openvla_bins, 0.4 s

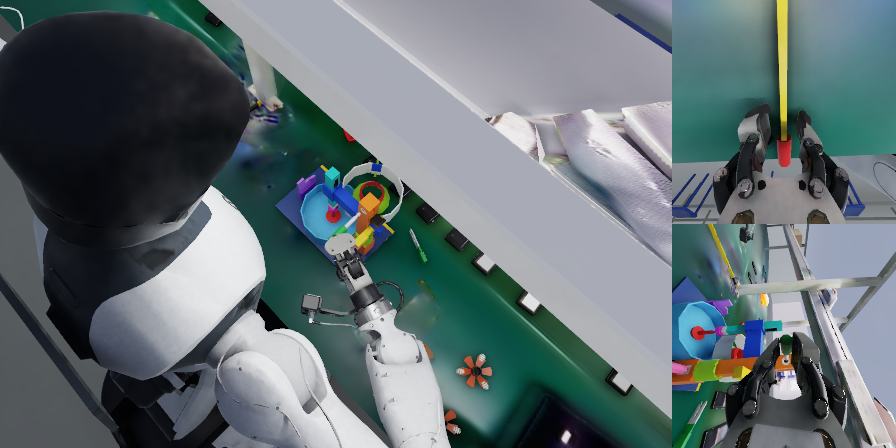R -2 33 909, -47 -85 24, 7 -31 -95, 16. L -435 -194 1260, 19 18 96, 64 73 -26, 33. Camera 1131, 0 -35 -94

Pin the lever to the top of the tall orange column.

128 128 128 128 128 128 0 128 128 128 128 128 128 59
